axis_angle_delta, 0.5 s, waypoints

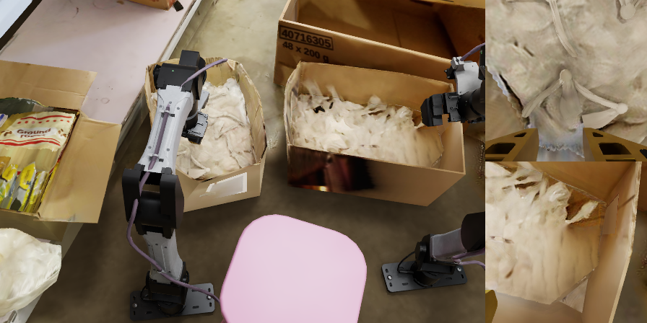R 270 -356 308, 48 -1 -88, 1 -100 2, 94. L 333 241 216, 14 7 -99, -35 -93 -12, 27. Camera -310 177 1145, 51 -6 -86, -11 -99 0

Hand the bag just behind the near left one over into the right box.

left position: 1.6 -0.3 -3.2; rotation: 0.20 0.59 -0.78 11.8; gripper: 2.6
